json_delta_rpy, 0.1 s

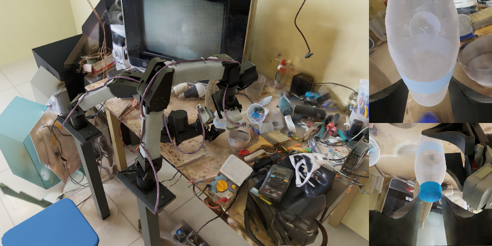R 362 -254 190, 24 20 -95, -86 50 -12, 30. L 393 -231 66, 93 -35 9, -32 -91 -27, 54. Camera -392 -822 894, 54 55 -64, 71 -70 0

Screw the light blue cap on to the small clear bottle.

{"right": {"rotation": {"roll": -0.1, "pitch": 0.0, "yaw": 0.2}, "grip": 0.27}, "left": {"grip": 0.14}}
